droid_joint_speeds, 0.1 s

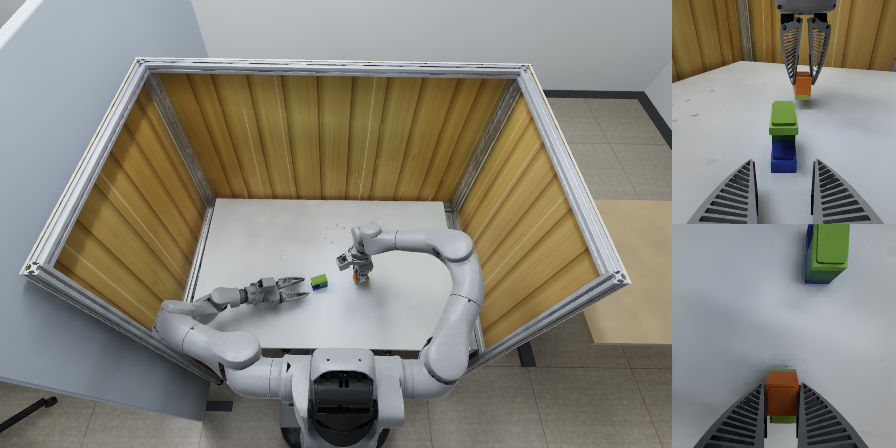R joints 28 -29 -120 -102 30 -43 51, 467 -81 69, -1 0 -100, 93 37 -1, 32. L joints 6 64 133 -76 -65 -51 -30, 429 144 38, 31 -87 -38, -94 -34 0, 56. Camera -135 21 1416, 53 -1 -85, 1 -100 1

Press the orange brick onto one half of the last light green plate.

[-0.28, 0.15, 0.45, 0.02, 0.52, -0.88, -0.42, 1.00, 0.00, 0.00, 0.00, 0.00, 0.00, 0.00, 0.00, 0.51]
